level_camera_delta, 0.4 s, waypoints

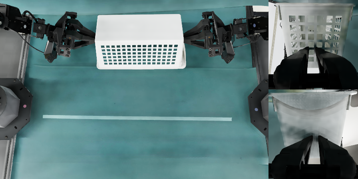R 158 686 370, -97 25 -5, -1 -26 -97, 9. L -139 688 372, 96 25 -7, 0 25 97, 10. Camera 818, -1 96 28, 100 1 0

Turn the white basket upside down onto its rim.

R495535494529496487499 L505534492528504513499
